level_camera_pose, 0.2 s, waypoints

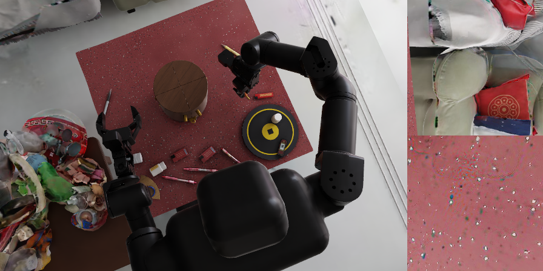R 165 1296 354, 8 99 -11, 74 1 67, 13. L -295 1077 244, -21 27 94, 98 -1 22, 94. Camera 1349, 0 99 13, 100 0 0
R541824339508599489574501567013 L426769311479527594598499522094

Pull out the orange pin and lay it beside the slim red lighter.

R543825341513598486574500568000
